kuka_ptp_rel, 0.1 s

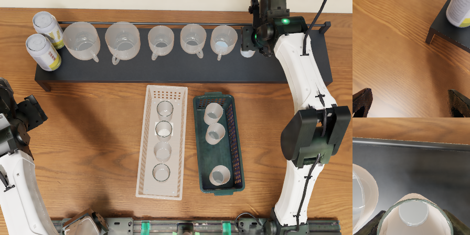R joints 7 128 120 -54 1 1, 547 -196 156, 46 3 -89, 9 -100 1, 50. L joints 30 70 60 -40 0 0, 288 426 218, 54 33 -77, 52 -85 0, 70. Camera 45 52 928, 31 -2 -95, 0 -100 3

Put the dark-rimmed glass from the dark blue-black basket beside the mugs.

R: PTP_REL {A1 0.04, A2 0.20, A3 0.48, A4 -0.40, A5 0.11, A6 0.23}
R: GRIP(36.9)
L: GRIP(69.5)
